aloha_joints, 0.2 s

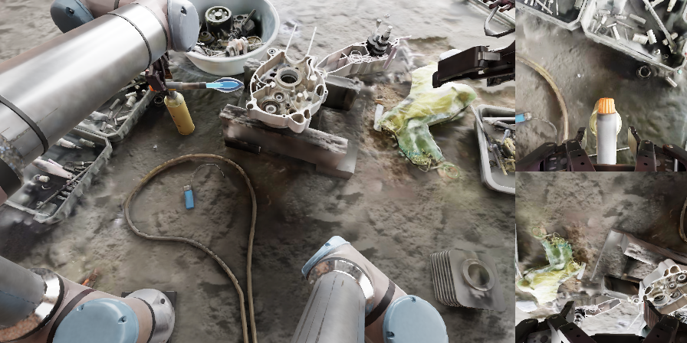R joints 45 -125 109 -94 -69 -41, 381 -340 437, 49 2 -87, -2 100 1, 88. L joints 74 -76 92 -106 -90 74, 594 245 213, -1 0 -100, 100 1 -1, 56. Camera 73 1 744, 42 -1 -91, -1 -100 1
[1.287, -1.320, 1.605, -1.852, -1.565, 1.286, 0.64, 0.793, -2.189, 1.908, -1.648, -1.211, -0.720, 1.00]

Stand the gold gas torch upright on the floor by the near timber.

[1.287, -1.316, 1.615, -1.865, -1.565, 1.286, 0.64, 0.793, -2.189, 1.908, -1.648, -1.211, -0.720, 1.00]
